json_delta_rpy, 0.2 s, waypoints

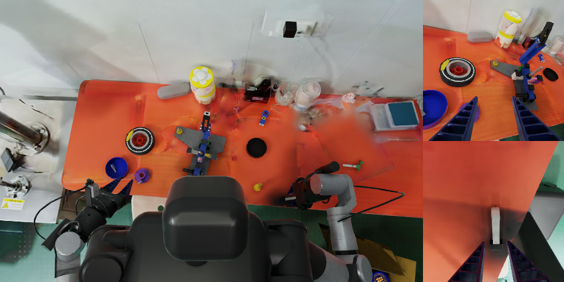R 179 -369 30, -2 17 -99, -99 -13 0, 33. L 231 275 215, 83 -43 -36, -30 -89 35, 49. Camera 41 -34 1244, 31 0 -95, -1 -100 0

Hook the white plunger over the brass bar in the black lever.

{"right": {"position": {"x": -0.2, "y": 1.8, "z": -4.9}, "rotation": {"roll": 0.2, "pitch": 0.0, "yaw": 0.2}, "grip": 0.31}, "left": {"position": {"x": 0.1, "y": -0.1, "z": 0.1}}}
